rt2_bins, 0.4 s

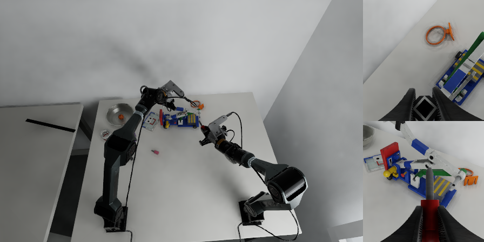R 346 -119 170, 77 43 -46, 52 -85 8, 18. L 516 46 197, 53 -36 -77, -72 -67 -18, 20. Camera -187 15 1029, 57 -2 -82, -4 -100 -1

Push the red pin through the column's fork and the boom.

0 128 128 128 128 128 128 255 127 136 114 104 128 127 255
